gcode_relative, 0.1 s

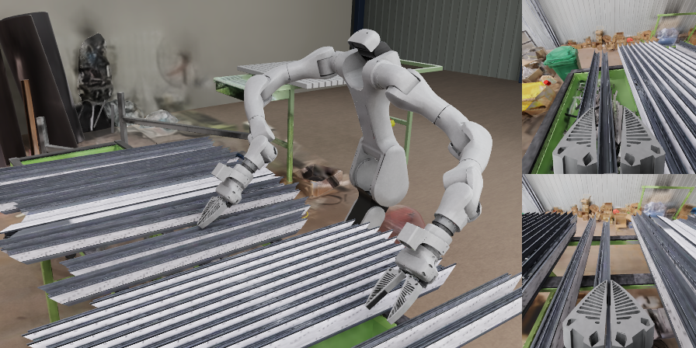R 637 75 176, 72 17 -67, 22 -97 0, 4. L 385 785 226, 74 18 -65, 18 -98 -6, 63. Camera 1019 1682 955, -33 -88 -34, -94 35 0

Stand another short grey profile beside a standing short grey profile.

T1 G91 G1 X0.0 Y0.0 Z0.0 A0.0 B0.0 C0.0 S21.6
T2 G91 G1 X0.0 Y0.0 Z0.0 A0.0 B0.0 C0.0 S63.1
